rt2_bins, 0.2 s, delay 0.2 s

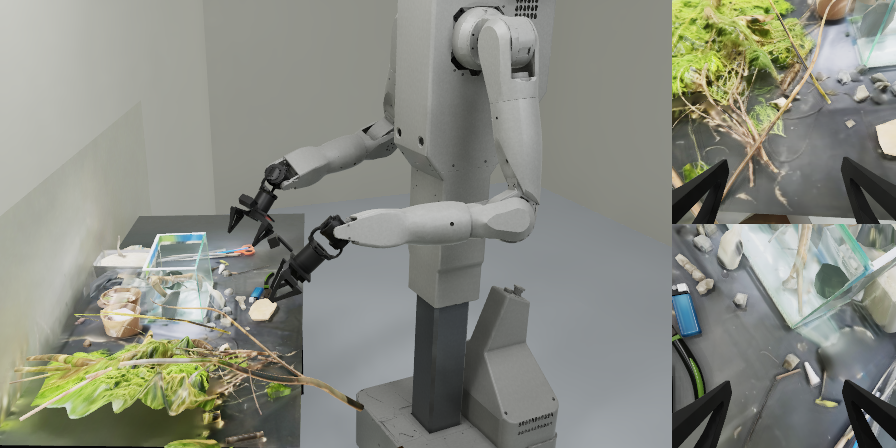R 542 -268 126, 63 20 -75, 56 -78 27, 89. L 602 183 152, 71 -18 -68, -38 -91 -16, 89. Base. Camera 1102 1647 887, -39 -86 -34, -91 41 0

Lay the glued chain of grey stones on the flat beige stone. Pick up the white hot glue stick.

0 120 129 126 120 133 155 182 128 113 120 131 134 110 164 128 128 128
